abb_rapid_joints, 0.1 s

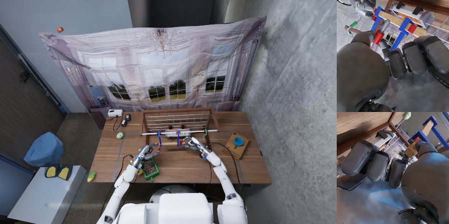R joints -50 -25 -16 -74 3 34 24, 540 -49 177, -3 96 -28, -100 -3 -1, 16, tips -47 -154 228, -46 -179 230, -17 -147 130, 6 -146 128, 25 -145 122. L joints 76 40 4 -103 2 -30 -1, 461 134 232, 19 -87 -45, 98 15 12, 12, tips -74 154 216, -76 176 217, -37 148 124, -17 150 124, 3 154 118. Camera -89 39 1346, 63 2 -77, 0 -100 -3
T_ROB_R: MoveAbsJ [-50.3,-24.6,-16.2,-73.9,3.4,34.2,24.4], vmax, fine, tool0;
T_ROB_R: g_MoveTo 16.4;
T_ROB_R: Set_thumb [-46.8,-153.7,228.5];
T_ROB_R: Set_index [-46.4,-178.5,230.4];
T_ROB_R: Set_middle [-17.1,-147.4,129.8];
T_ROB_R: Set_ring [6.1,-146.4,127.9];
T_ROB_R: Set_little [24.9,-144.7,121.9];
T_ROB_L: MoveAbsJ [75.6,39.9,4.5,-103.4,2.1,-29.6,-1.2], vmax, fine, tool0;
T_ROB_L: g_MoveTo 12.2;
T_ROB_L: Set_thumb [-73.8,154.5,215.7];
T_ROB_L: Set_index [-75.7,175.6,217.0];
T_ROB_L: Set_middle [-36.6,148.3,124.4];
T_ROB_L: Set_ring [-17.0,150.3,123.7];
T_ROB_L: Set_little [2.9,154.2,117.8];

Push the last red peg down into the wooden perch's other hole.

T_ROB_R: g_MoveTo 0.0;
T_ROB_R: Set_thumb [-46.8,-153.6,228.5];
T_ROB_R: Set_index [-46.4,-178.4,230.4];
T_ROB_R: Set_ring [6.1,-146.4,128.0];
T_ROB_L: MoveAbsJ [68.1,36.3,8.0,-92.7,-1.4,-36.3,-2.4], vmax, fine, tool0;
T_ROB_L: g_MoveTo 0.0;
T_ROB_L: Set_thumb [-73.9,154.3,215.8];
T_ROB_L: Set_ring [-17.1,150.4,123.5];
